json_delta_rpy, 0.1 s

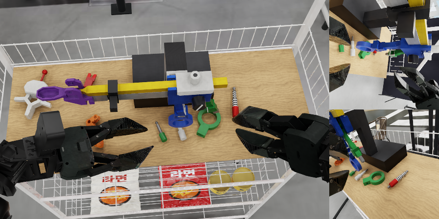R 497 -116 138, 52 61 -60, -56 -28 -78, 23. L 507 56 79, 24 -91 -34, -97 -26 0, 35. Camera 239 38 774, 43 -3 -90, -8 -100 0

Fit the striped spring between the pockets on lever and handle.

{"right": {"position": {"x": 4.3, "y": -3.2, "z": -3.4}, "rotation": {"roll": -3.2, "pitch": 0.2, "yaw": 2.6}}, "left": {"grip": 0.38}}
